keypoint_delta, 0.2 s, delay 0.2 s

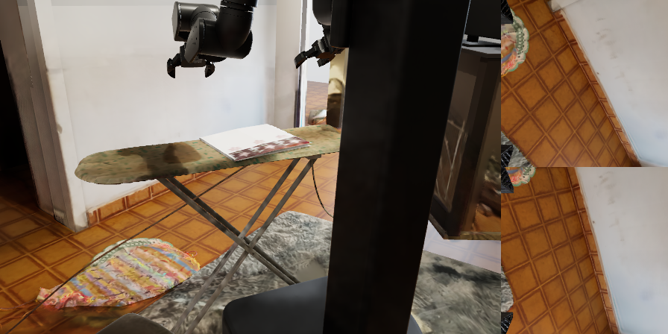R 221 231 1659, -41 59 70, 87 2 50, 105. L -216 240 1470, -21 62 76, 97 1 25, 105. Camera 430, 0 37 93, 100 0 0

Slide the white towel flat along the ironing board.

L528466471515523474518542467
